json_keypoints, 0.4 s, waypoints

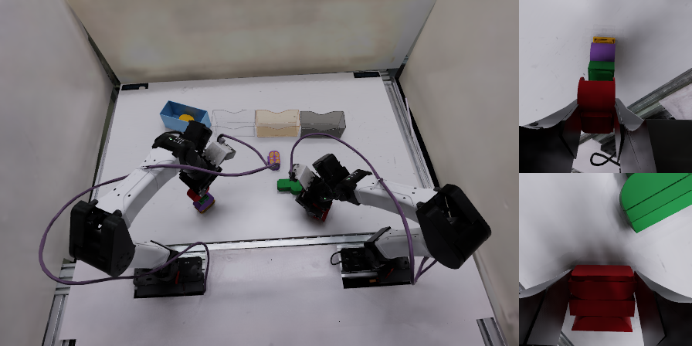R 185 -145 26, 24 45 -86, 87 -50 -2, 63. L 215 204 128, 18 -13 -98, -71 -71 -4, 32. Camera -191 27 936, 48 -1 -88, -5 -100 -2
{"right": {"points": [156.6, -198.5, 129.9, 149.1, -124.3, 27.1, 220.9, -165.8, 25.4]}, "left": {"points": [193.2, 218.6, 245.6, 196.5, 185.3, 127.5, 232.9, 221.7, 129.5]}}

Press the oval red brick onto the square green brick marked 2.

{"right": {"points": [156.6, -198.5, 129.9, 155.8, -128.1, 27.0, 214.3, -161.9, 25.6]}, "left": {"points": [191.7, 218.0, 239.1, 201.5, 192.1, 120.9, 227.0, 217.6, 122.9]}}
